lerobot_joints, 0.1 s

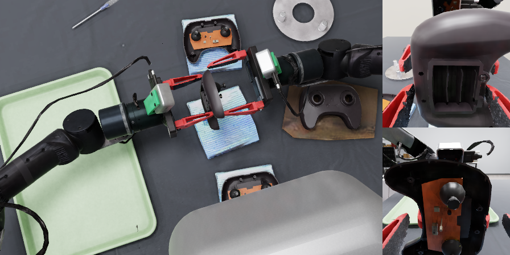R joints 6 139 -90 99 -43 -132, 410 -68 150, 3 99 10, 100 -3 -1, 88. L joints -8 151 -90 -88 30 123, 410 -32 138, -2 -100 -1, -100 2 0, 66. Camera 174 68 1002, 21 -7 -98, -31 -95 0
{"right_j1.pos": 5.9, "right_j2.pos": 138.9, "right_j3.pos": -89.5, "right_j4.pos": 98.7, "right_j5.pos": -42.7, "right_j6.pos": -132.0, "right_grip.pos": 90, "left_j1.pos": -7.7, "left_j2.pos": 151.0, "left_j3.pos": -90.3, "left_j4.pos": -87.9, "left_j5.pos": 30.2, "left_j6.pos": 123.2, "left_grip.pos": 68}

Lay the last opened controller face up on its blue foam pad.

{"right_j1.pos": 6.4, "right_j2.pos": 140.3, "right_j3.pos": -88.8, "right_j4.pos": 98.4, "right_j5.pos": -41.2, "right_j6.pos": -132.1, "right_grip.pos": 90, "left_j1.pos": -7.7, "left_j2.pos": 151.0, "left_j3.pos": -90.3, "left_j4.pos": -87.9, "left_j5.pos": 30.2, "left_j6.pos": 123.2, "left_grip.pos": 26}
